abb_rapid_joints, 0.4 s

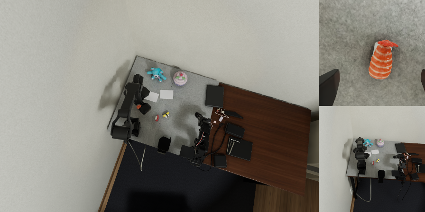R joints 8 69 38 -60 0 39, 159 22 54, -1 -1 -100, -51 -86 2, 68. Camera -168 -199 1183, 30 8 -95, 28 -96 1
MoveAbsJ [8.1,68.6,37.7,-60.0,0.4,38.7], vmax, fine, tool0;
g_MoveTo 67.6;

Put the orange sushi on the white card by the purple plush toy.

MoveAbsJ [7.2,70.8,33.8,-54.4,0.2,46.7], vmax, fine, tool0;
g_MoveTo 57.2;
